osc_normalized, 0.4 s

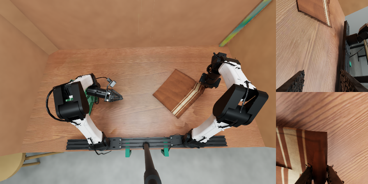R 334 -413 92, -8 -19 -98, -53 -82 20, 12. L 270 152 120, -17 -93 -32, -51 -20 84, 43. Camera 67 35 782, 34 0 -94, -3 -100 -2

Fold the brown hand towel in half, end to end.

[-0.132, -0.024, 0.711, -0.489, 0.001, 0.215, 1.00, 0.000, 0.000, 0.000, 0.000, 0.000, 0.000, 0.09]
